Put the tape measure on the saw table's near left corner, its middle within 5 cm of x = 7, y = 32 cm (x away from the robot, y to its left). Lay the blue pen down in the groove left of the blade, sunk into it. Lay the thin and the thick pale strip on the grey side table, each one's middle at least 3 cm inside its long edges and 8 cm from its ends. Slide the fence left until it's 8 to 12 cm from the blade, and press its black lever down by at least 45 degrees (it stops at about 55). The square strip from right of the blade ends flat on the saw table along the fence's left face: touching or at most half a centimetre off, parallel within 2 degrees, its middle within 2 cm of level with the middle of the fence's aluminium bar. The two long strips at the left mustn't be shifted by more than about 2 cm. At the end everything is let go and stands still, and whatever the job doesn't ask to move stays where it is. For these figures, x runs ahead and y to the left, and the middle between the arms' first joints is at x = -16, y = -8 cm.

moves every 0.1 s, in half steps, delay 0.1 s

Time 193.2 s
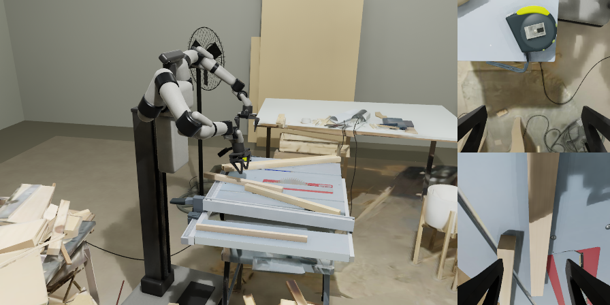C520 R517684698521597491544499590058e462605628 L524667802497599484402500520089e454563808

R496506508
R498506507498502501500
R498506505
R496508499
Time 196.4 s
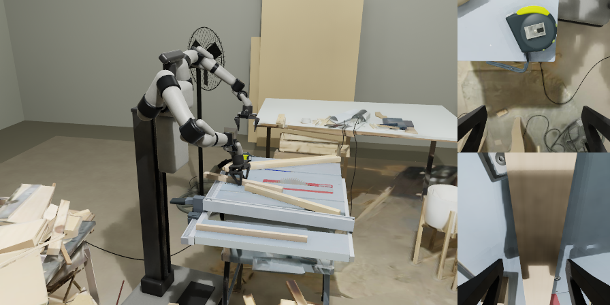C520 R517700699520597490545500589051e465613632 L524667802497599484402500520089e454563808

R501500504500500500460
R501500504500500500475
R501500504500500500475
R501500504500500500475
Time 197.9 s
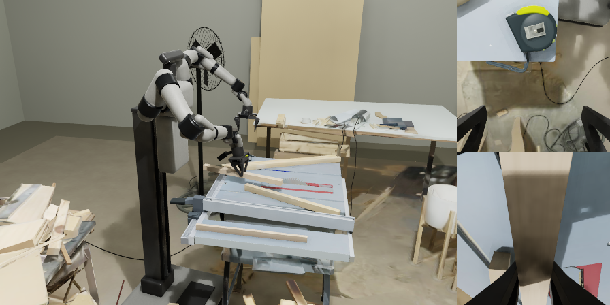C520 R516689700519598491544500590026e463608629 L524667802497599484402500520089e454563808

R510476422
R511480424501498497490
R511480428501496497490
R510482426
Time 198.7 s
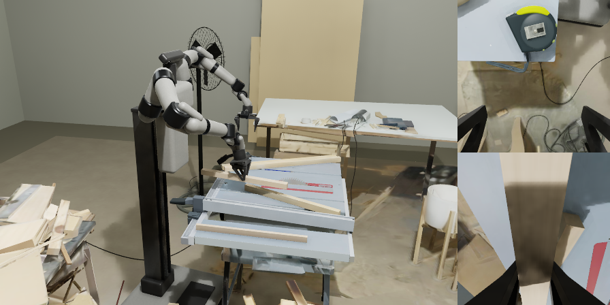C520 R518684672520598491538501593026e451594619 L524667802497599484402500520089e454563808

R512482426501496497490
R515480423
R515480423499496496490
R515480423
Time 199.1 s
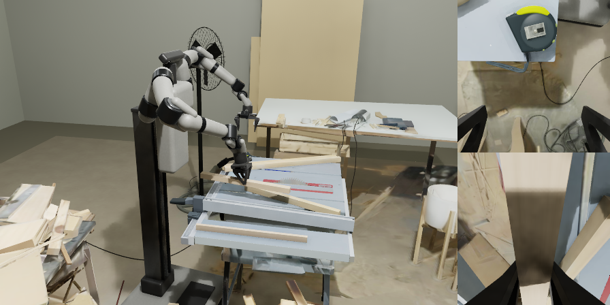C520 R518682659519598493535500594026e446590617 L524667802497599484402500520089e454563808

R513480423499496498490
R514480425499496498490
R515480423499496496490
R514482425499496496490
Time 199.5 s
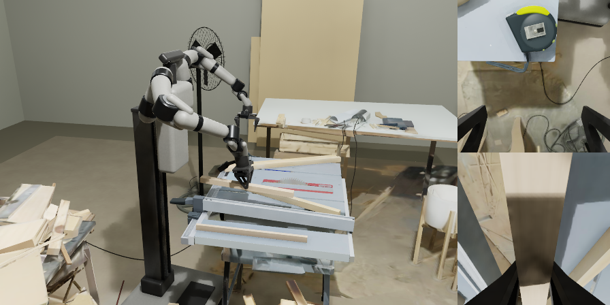C520 R520681645519598494532500595026e443587616 L524667802497599484402500520089e454563808

R513484423499496496490
R513484423499496496490
R509488425499496498490
R508490427499496498490
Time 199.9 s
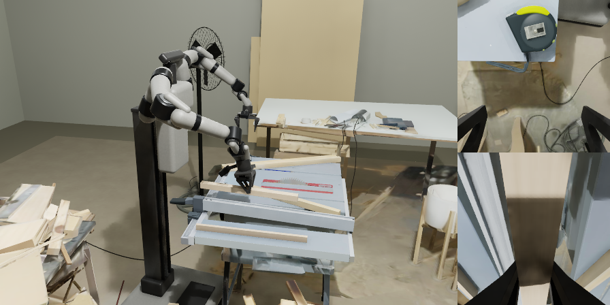C520 R522679630521598494529500596026e441586615 L524667802497599484402500520089e454563808

R508492427499496498490
R508492427501496497490
R511492428501496497490
R509492431500496500490
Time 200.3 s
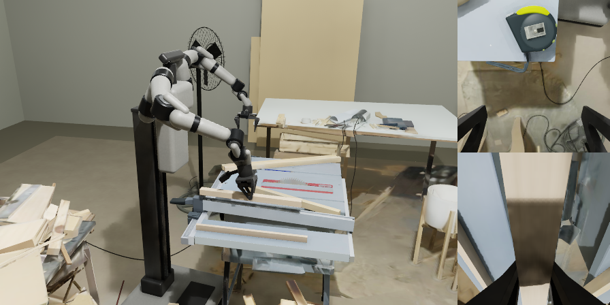C520 R522679615521598494526500596026e442587615 L524667802497599484402500520089e454563808

R508494433500494500490
R512496438501494497490
R511514441501494497490
R509530448
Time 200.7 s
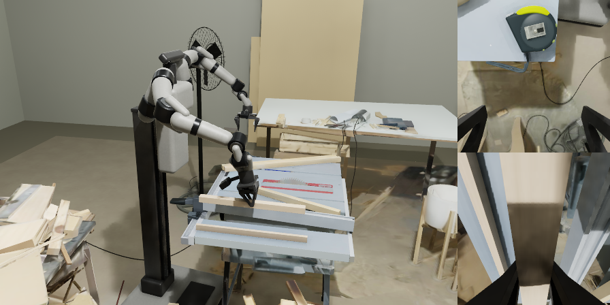C520 R523679600522597494523501597026e444590615 L524667802497599484402500520089e454563808

R505550473
R506556492
R509536501
R510526503
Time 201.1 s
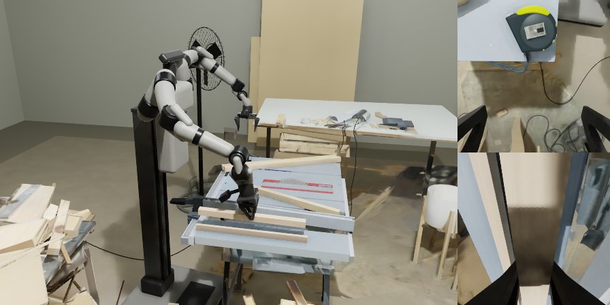C520 R523690595520598495522501598026e448597616 L524667802497599484402500520089e454563808

R512520498
R510522499
R507520502
R509510501
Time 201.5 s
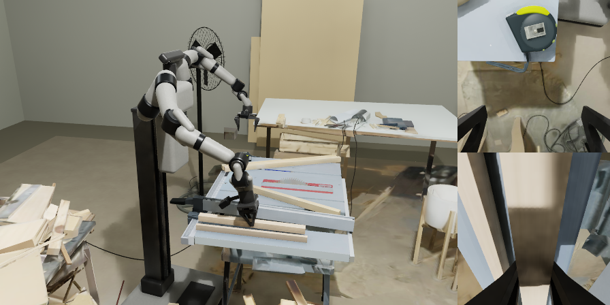C520 R523696595520598495522501598026e450601617 L524667802497599484402500520089e454563808

R511504500
R514500497
R512502498
R510502499
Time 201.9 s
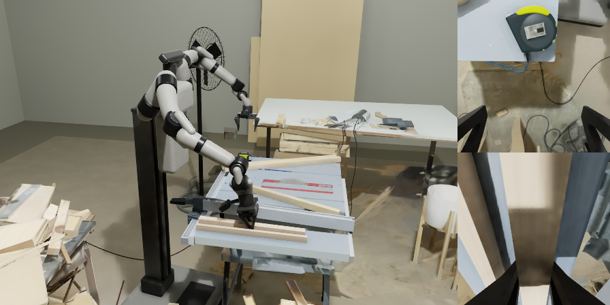C520 R523699595521598495522501598026e451603618 L524667802497599484402500520089e454563808

R508502499
R506504500
R504506501
R504506501
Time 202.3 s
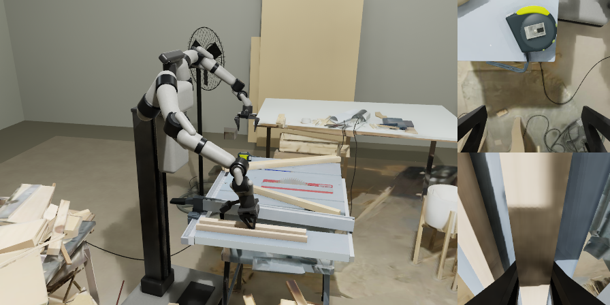C520 R524700594521598495522500598026e452603618 L524667802497599484402500520089e454563808

R503506501
R501506504
R501506504
R501504504
R501504504
R501504504
R501504504
R501504504500498500514
R501504504500498500513
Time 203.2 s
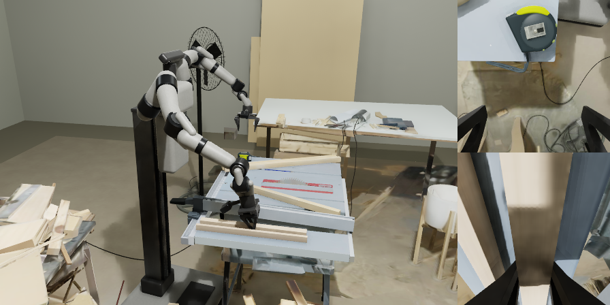C520 R524700594522597495522500598026e452604618 L524667802497599484402500520089e454563808

R501504504500498500512
hold
R503494497
R501496497
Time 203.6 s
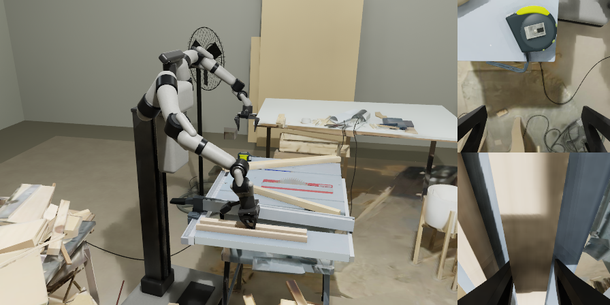C520 R524701595521598495521500598037e452604618 L524667802497599484402500520089e454563808

hold
R499476498
R500452500
R502430499
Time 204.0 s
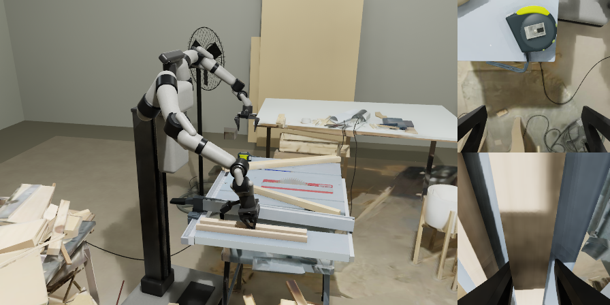C520 R524699596522598496520500598037e451603618 L524667802497599484402500520089e454563808

R501424491
R503428501498502501519
R506434511498504501519
R522452532500508500511
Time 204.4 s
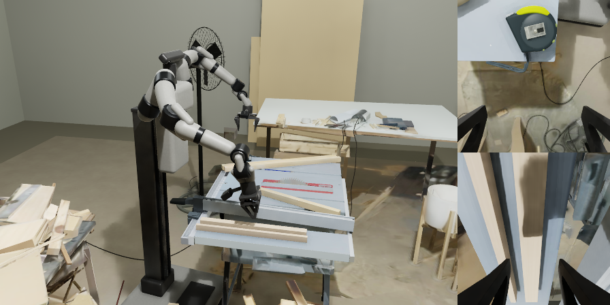C520 R526685596522597496521500598049e449595617 L524667802497599484402500520089e454563808

R533468546500512500500
R537486555501512502500
R542496566501508502500
R542500566501508502500
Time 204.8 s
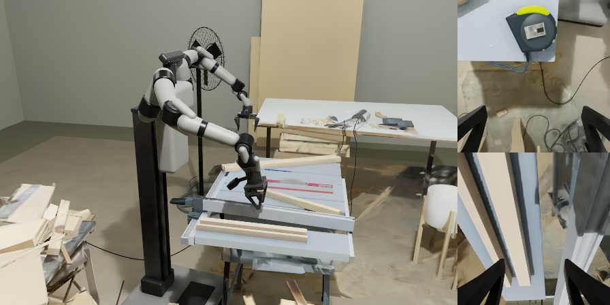C520 R532680604522597494529500596055e451592618 L524667802497599484402500520089e454563808

R544500563500510500500
R542500559500510500500
R542500559500510500500
R542500559500512500500
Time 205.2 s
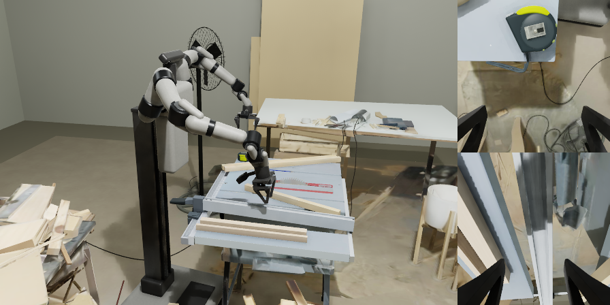C520 R540680616522597492536499593055e456593621 L524667802497599484402500520089e454563808

R541500562499510503500
R541502562499510503500
R544500563500510500500
R542502564502510499500
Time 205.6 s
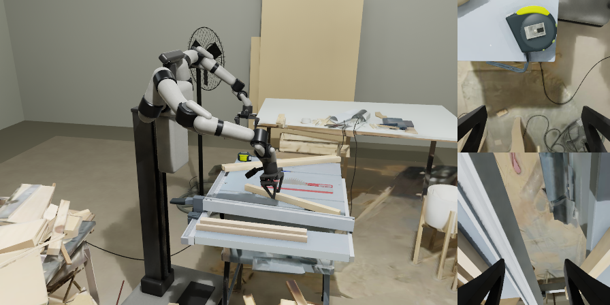C520 R549680627520597490543500590055e463595625 L524667802497599484402500520089e454563808

R540504560501512502500
R543502561501512502500
R542504566502510499500
R524504544502506499500
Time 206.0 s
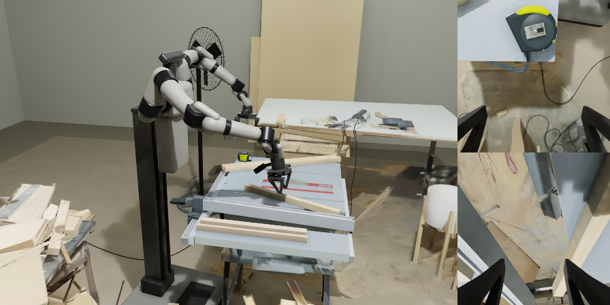C520 R557680638520597487550501587055e469598631 L524667802497599484402500520089e454563808

R519506536503506501500
R521506531501508502500
R523506534501508502500
R517504534
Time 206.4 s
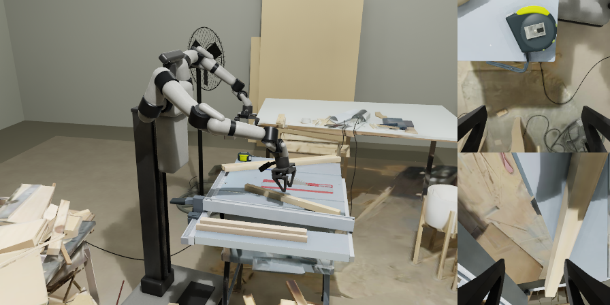C520 R561681643519597487554501584055e473600635 L524667802497599484402500520089e454563808

R513502525503504501500
R512502515
R508504512500506500500
R508504516
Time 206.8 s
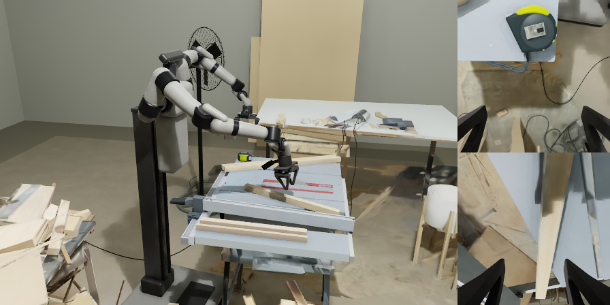C520 R565682648519597488556499583055e476601639 L524667802497599484402500520089e454563808

R505504515
R505504513499502503500
R505502509
R505500509
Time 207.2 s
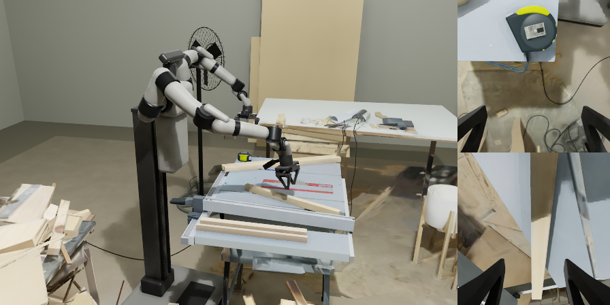C520 R566682651519597487557500582055e477602641 L524667802497599484402500520089e454563808

R505502509
hold
hold
hold
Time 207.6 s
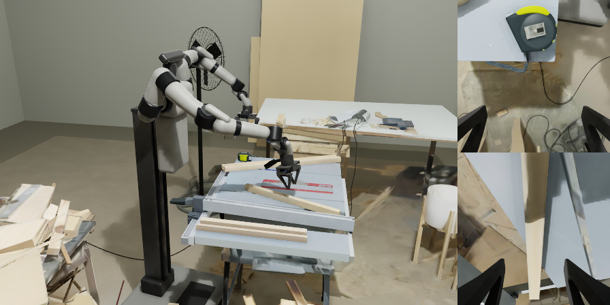C520 R567682652519597487558500582055e478602642 L524667802497599484402500520089e454563808

hold
R498524501
R500546500
R498540505
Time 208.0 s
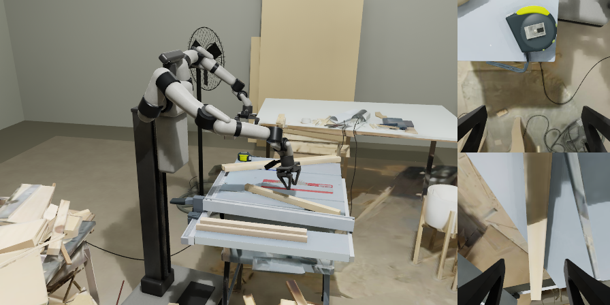C520 R567685651518597485558501581055e479603643 L524667802497599484402500520089e454563808

R497534510
R503528509
R503530508
R497532510
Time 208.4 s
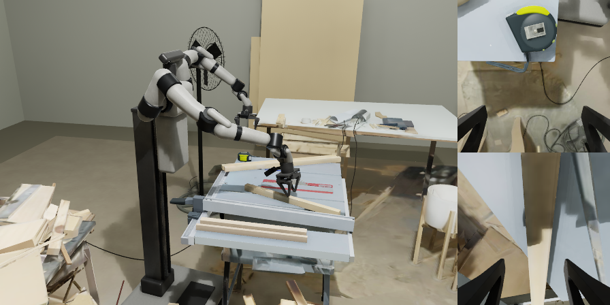C520 R567692651518597485559501581055e480607646 L524667802497599484402500520089e454563808

R501524508
R503510508
R501508508
R500510506
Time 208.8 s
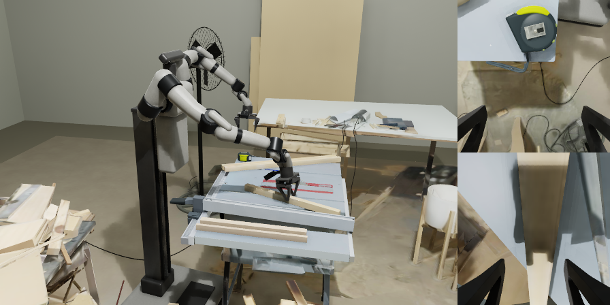C520 R567696651518597485559501581055e481609648 L524667802497599484402500520089e454563808

R500512506
R500512506
R502510506
R502510506
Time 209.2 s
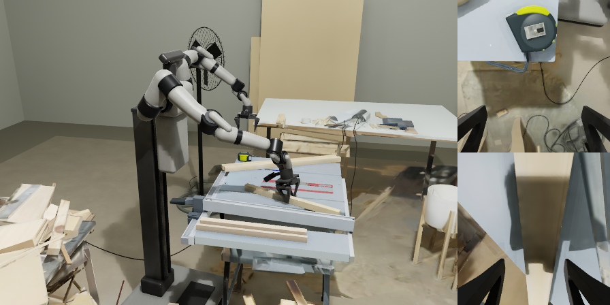C520 R567698652518597485558501581055e481610649 L524667802497599484402500520089e454563808

R500508506
R501504508502500499460
R502500506502500499460
R502498506502500499460
